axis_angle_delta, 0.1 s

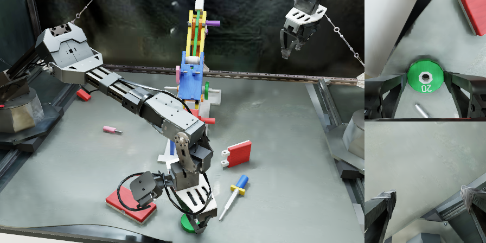R 143 -262 228, 15 21 -97, 83 -56 0, 66. L -261 -46 13, -1 1 -100, 86 50 0, 51. Camera -745 -87 587, 82 11 -56, 13 -99 0

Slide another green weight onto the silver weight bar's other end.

right gripper: 6.7
left position: -0.1 -0.2 0.8; rotation: -0.82 0.53 0.21 0.8; gripper: 1.1
